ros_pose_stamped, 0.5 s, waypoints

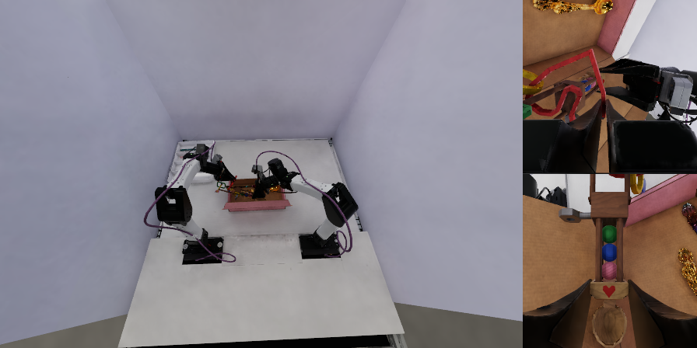R 230 34 148, -7 89 -45, 87 -16 -46, 40. L 298 141 202, 10 -79 -60, 36 -54 76, 4. Camera -167 16 957, 54 -3 -84, -3 -100 1
right_pose: {position: {x: 0.2295, y: 0.0340, z: 0.1484}, orientation: {x: -0.725, y: -0.449, z: -0.239, w: 0.465}}
right_gripper: {position: 0.0401}
left_pose: {position: {x: 0.2977, y: 0.1405, z: 0.2021}, orientation: {x: 0.876, y: 0.188, z: -0.039, w: 0.443}}
left_gripper: {position: 0.0038}

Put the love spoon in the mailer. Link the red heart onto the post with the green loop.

right_pose: {position: {x: 0.2350, y: 0.0210, z: 0.1554}, orientation: {x: -0.718, y: -0.488, z: -0.243, w: 0.433}}
right_gripper: {position: 0.0000}
left_pose: {position: {x: 0.2934, y: 0.1293, z: 0.1992}, orientation: {x: 0.885, y: 0.182, z: 0.005, w: 0.429}}
left_gripper: {position: 0.0000}
